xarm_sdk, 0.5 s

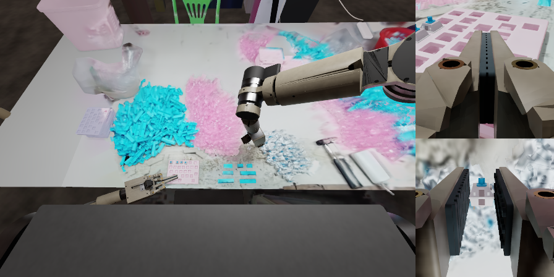R 419 -213 68, 15 -38 -91, 93 36 1, 14. L 269 148 24, 36 -91 -20, -93 -37 0, 0. Base. Head 0 66. Camera 172 1 640, 41 0 -91, 0 -100 -1
right.set_servo_cartesian([419.1, -212.8, 68.1, 179.7, 24.2, 111.1])
right.set_gripper_position(160)
left.set_servo_cartesian([269.1, 147.6, 23.8, 179.4, -78.2, -68.0])
left.set_gripper_position(0)
base.move(0.0, 0.0, 0.0)
head.move(0.0, 65.9)

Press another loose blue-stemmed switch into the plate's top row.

right.set_servo_cartesian([436.6, -175.8, 73.1, 174.2, 12.6, 117.2])
right.set_gripper_position(104)
left.set_servo_cartesian([268.9, 147.5, 23.9, 178.8, -78.2, -67.4])
base.move(0.0, 0.1, 0.0)
head.move(0.0, 66.0)
